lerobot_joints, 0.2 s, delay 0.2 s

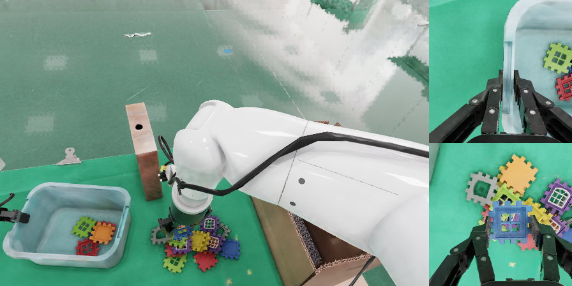R joints 98 -78 -85 60 -111 -76 131, 470 -94 102, 14 6 -99, 17 -99 -3, 50. L joints -94 63 65 -32 103 64 -75, 566 282 108, 28 -14 -95, -26 -96 7, 13. Camera 222 -55 745, 60 -22 -77, -23 -97 10
{"right_j1.pos": 97.8, "right_j2.pos": -78.4, "right_j3.pos": -85.3, "right_j4.pos": 60.3, "right_j5.pos": -111.0, "right_j6.pos": -75.6, "right_j7.pos": 130.7, "right_grip.pos": 50, "left_j1.pos": -93.5, "left_j2.pos": 62.7, "left_j3.pos": 64.9, "left_j4.pos": -32.2, "left_j5.pos": 102.6, "left_j6.pos": 63.9, "left_j7.pos": -74.7, "left_grip.pos": 14}

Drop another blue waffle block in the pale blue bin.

{"right_j1.pos": 99.4, "right_j2.pos": -79.2, "right_j3.pos": -84.9, "right_j4.pos": 60.6, "right_j5.pos": -110.1, "right_j6.pos": -77.2, "right_j7.pos": 131.3, "right_grip.pos": 41, "left_j1.pos": -93.5, "left_j2.pos": 62.7, "left_j3.pos": 64.9, "left_j4.pos": -32.2, "left_j5.pos": 102.6, "left_j6.pos": 63.9, "left_j7.pos": -74.7, "left_grip.pos": 3}
